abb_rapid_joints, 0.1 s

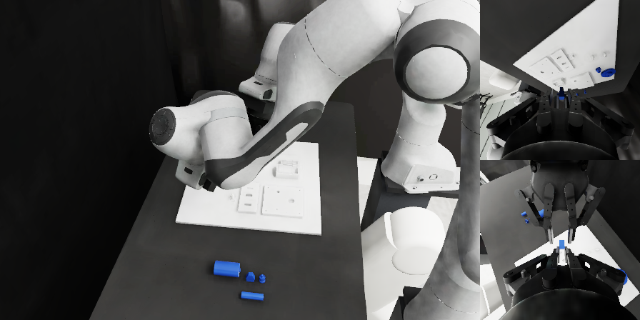R joints 32 -6 -9 -151 50 161 -127, 449 -51 178, 23 39 -89, 86 -50 0, 11. L joints -16 16 2 -120 -46 113 -91, 466 -14 179, -34 -59 -73, 86 -50 0, 34. Camera 345 798 880, 11 -76 -64, -99 -15 0
T_ROB_R: MoveAbsJ [32.0,-5.7,-8.8,-150.7,50.4,160.7,-127.3], vmax, fine, tool0;
T_ROB_R: g_MoveTo 11.1;
T_ROB_L: MoveAbsJ [-16.0,15.7,1.7,-120.3,-46.0,113.2,-91.1], vmax, fine, tool0;
T_ROB_L: g_MoveTo 34.3;

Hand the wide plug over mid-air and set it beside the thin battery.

T_ROB_R: g_MoveTo 0.5;
T_ROB_L: MoveAbsJ [-16.1,16.3,2.0,-119.5,-46.0,112.9,-91.2], vmax, fine, tool0;
T_ROB_L: g_MoveTo 34.5;
